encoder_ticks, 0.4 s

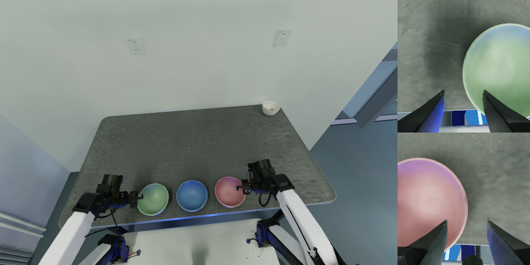R joints 7 46 42 -62 -4 9, 182 -268 124, 34 12 -93, 0 -99 -13, 39. L joints -14 46 42 -64 2 -15, 173 255 128, 34 -12 -93, 1 -99 13, 39. Camera -120 -28 864, 66 -4 -75, -9 -100 -2
2129,2567,2520,1343,1999,2155,39,1891,2570,2529,1325,2069,1874,39

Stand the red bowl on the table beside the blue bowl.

2125,2564,2536,1316,1998,2150,40,1891,2570,2529,1325,2069,1874,40
